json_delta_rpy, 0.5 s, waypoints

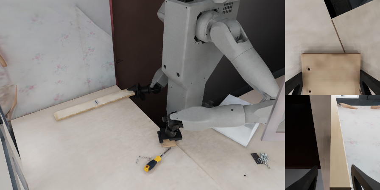R 234 -341 5, 95 -30 1, -1 1 100, 49. L 308 211 14, -12 -28 -95, -92 40 0, 78. Camera 953 914 969, -46 -68 -56, -83 56 0

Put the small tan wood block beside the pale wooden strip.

{"right": {"position": {"x": -27.6, "y": 4.0, "z": -2.7}, "grip": 0.55}, "left": {"position": {"x": 2.5, "y": -14.8, "z": 49.1}, "rotation": {"roll": -0.2, "pitch": 0.2, "yaw": 1.1}, "grip": 0.72}}
